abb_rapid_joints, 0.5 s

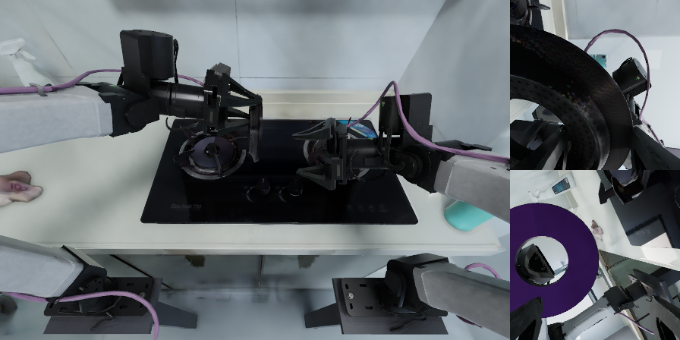R joints 10 63 33 -8 -60 79, 236 -111 196, 24 92 -31, -45 -18 -88, 75. L joints -29 84 57 7 57 -70, 279 -11 276, 5 -98 -19, -2 -19 98, 41. Camera -63 -15 544, 60 0 -80, 0 -100 0
T_ROB_R: MoveAbsJ [10.1,63.0,32.6,-8.0,-59.8,78.6], vmax, fine, tool0;
T_ROB_R: g_MoveTo 75.3;
T_ROB_L: MoveAbsJ [-28.7,84.0,56.8,6.6,56.6,-70.4], vmax, fine, tool0;
T_ROB_L: g_MoveTo 41.2;

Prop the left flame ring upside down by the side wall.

T_ROB_R: MoveAbsJ [5.7,60.2,30.3,-3.7,-67.8,85.0], vmax, fine, tool0;
T_ROB_R: g_MoveTo 76.4;
T_ROB_L: MoveAbsJ [-32.0,89.4,53.9,32.2,60.4,-86.0], vmax, fine, tool0;
T_ROB_L: g_MoveTo 0.0;
